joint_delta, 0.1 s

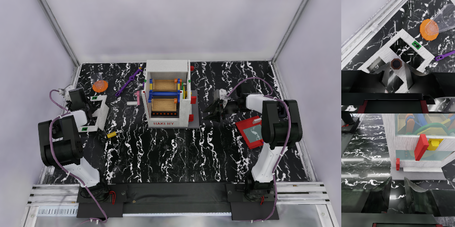R joints 1 109 60 -28 -75 -78, 336 -141 88, 4 97 -26, 100 -3 3, 34. L joints 14 96 46 8 -13 -25, 387 436 56, 65 40 -65, 64 -75 18, 41. Camera -183 11 959, 52 1 -86, 0 -100 -1

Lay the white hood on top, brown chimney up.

R500500500500500500501 L500500500500500500459
